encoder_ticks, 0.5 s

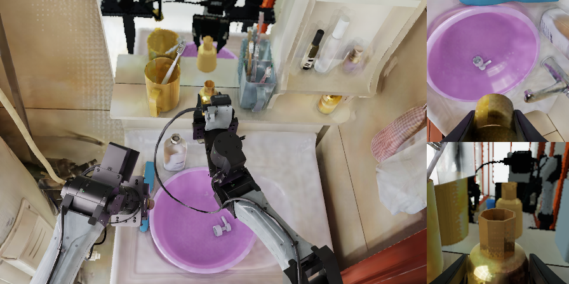R joints 27 104 80 29 20 -4, 527 -40 342, 99 13 7, 13 -99 4, 47. L joints -19 87 93 -74 12 -108, 301 105 246, 28 -33 -90, 95 -1 30, 29. Camera -8 28 1058, 50 -9 -86, -3 -100 9
2360,3235,2957,2375,2273,2005,47,1826,3036,3110,1203,2189,815,29

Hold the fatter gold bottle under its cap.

2346,3249,2951,2413,2254,2018,36,1826,3036,3110,1203,2189,815,17
